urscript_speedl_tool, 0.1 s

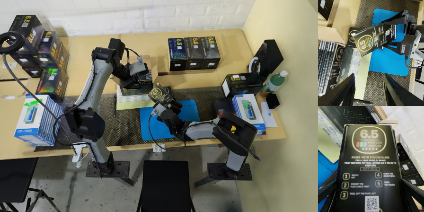R 42 859 460, -18 38 91, 57 -71 41, 93. L -97 704 491, 51 85 11, 29 -5 -95, 44. Camera 948, 0 89 47, 100 0 0

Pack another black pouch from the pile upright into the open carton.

speedl(in_tool([0.081, -0.008, 0.024, 0.09, 0.69, -0.84]), a=5) # right
rq_move(53) # right
speedl(in_tool([0.015, 0.014, 0.009, -0.10, 0.06, -0.01]), a=5) # left
rq_move(141) # left
